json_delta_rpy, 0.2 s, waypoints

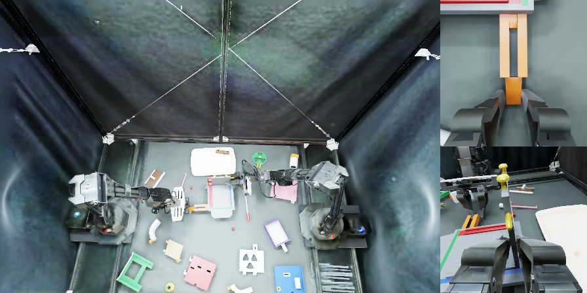R 181 -36 84, -4 94 -33, 99 0 -13, 7. L 64 138 15, -1 -31 -95, -100 -6 3, 18. Camera -212 12 1254, 44 -1 -90, 2 -100 2

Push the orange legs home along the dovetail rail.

{"right": {"position": {"x": -0.9, "y": -3.9, "z": -6.1}, "rotation": {"roll": -1.4, "pitch": 0.4, "yaw": 0.1}, "grip": 0.00}, "left": {"position": {"x": -0.5, "y": -6.7, "z": 1.1}, "rotation": {"roll": 0.0, "pitch": -0.1, "yaw": -0.1}, "grip": 0.19}}
